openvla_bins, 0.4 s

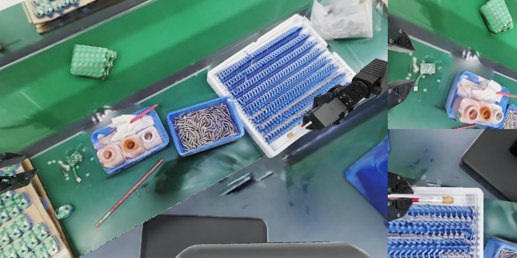R 331 -21 816, -15 37 92, -60 -77 21, 7. L -416 93 698, 34 -12 93, 74 65 -18, 46. Camera 854, 0 -27 -96

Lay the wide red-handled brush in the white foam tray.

128 130 136 128 128 128 0 128 128 128 128 128 128 108
